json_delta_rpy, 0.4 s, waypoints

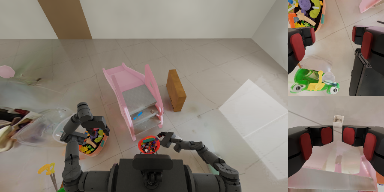R 546 -119 36, 40 45 -80, -80 59 -7, 3. L 384 441 520, 1 2 -100, 1 -100 -2, 106. Camera -65 25 1623, 63 2 -77, 2 -100 -1

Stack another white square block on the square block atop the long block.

{"right": {"position": {"x": -22.7, "y": -41.6, "z": 154.5}, "rotation": {"roll": 5.2, "pitch": -0.5, "yaw": 0.0}, "grip": 0.00}, "left": {"position": {"x": 0.1, "y": -0.1, "z": 0.2}, "rotation": {"roll": -0.1, "pitch": 0.0, "yaw": 0.0}}}
